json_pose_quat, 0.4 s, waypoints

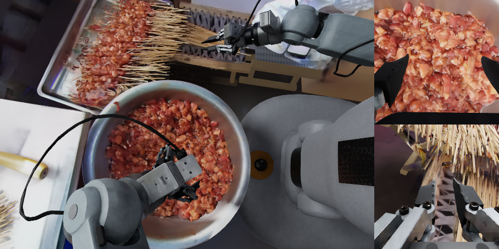R 334 -375 326, 86 1 -51, 11 -98 15, 19. L 340 31 464, -39 -27 -88, -57 82 0, 81. Camera 350 40 1076, 2 -18 -98, -99 -10 0
{"right": {"position": [0.334, -0.375, 0.326], "rotation": [0.039, 0.865, 0.083, 0.493], "gripper": 0.019}, "left": {"position": [0.340, 0.031, 0.464], "rotation": [0.233, 0.291, -0.925, 0.074], "gripper": 0.081}}

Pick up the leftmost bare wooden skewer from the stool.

{"right": {"position": [0.244, -0.413, 0.280], "rotation": [0.035, 0.901, -0.076, 0.426], "gripper": 0.020}, "left": {"gripper": 0.080}}
